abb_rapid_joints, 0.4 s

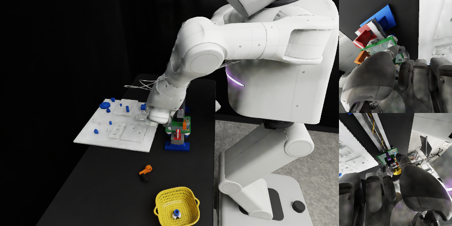R joints 92 -56 -12 114 -101 19 -2, 358 -49 215, -15 21 -97, -81 -58 0, 46, tips -51 -68 200, -48 -123 200, -24 -78 97, -5 -82 91, 16 -87 80. L joints 103 -21 -61 78 -100 -34 13, 412 102 86, 3 -6 -100, 45 -89 7, 0, tips -38 90 188, -39 95 188, -25 77 99, -5 79 94, 14 83 85. Camera 247 833 733, 15 -78 -61, -98 -19 0
T_ROB_R: MoveAbsJ [92.1,-55.8,-11.5,113.7,-100.9,19.1,-1.6], vmax, fine, tool0;
T_ROB_R: g_MoveTo 45.9;
T_ROB_R: Set_thumb [-51.1,-68.0,199.6];
T_ROB_R: Set_index [-47.6,-123.1,200.1];
T_ROB_R: Set_middle [-24.4,-78.0,96.7];
T_ROB_R: Set_ring [-4.6,-81.9,91.5];
T_ROB_R: Set_little [16.1,-87.4,80.5];
T_ROB_L: MoveAbsJ [103.4,-21.3,-61.0,78.1,-99.7,-34.0,13.4], vmax, fine, tool0;
T_ROB_L: g_MoveTo 0.0;
T_ROB_L: Set_thumb [-37.9,90.5,188.4];
T_ROB_L: Set_index [-39.2,95.0,188.1];
T_ROB_L: Set_middle [-25.3,76.8,99.4];
T_ROB_L: Set_ring [-5.2,79.2,94.0];
T_ROB_L: Set_little [13.8,82.5,84.6];

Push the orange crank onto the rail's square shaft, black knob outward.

T_ROB_R: g_MoveTo 48.2;
T_ROB_R: Set_index [-47.2,-122.2,200.0];
T_ROB_L: MoveAbsJ [105.0,-22.9,-62.7,85.2,-101.5,-33.1,6.7], vmax, fine, tool0;
T_ROB_L: Set_thumb [-38.1,90.2,188.6];
T_ROB_L: Set_little [13.7,82.7,84.5];
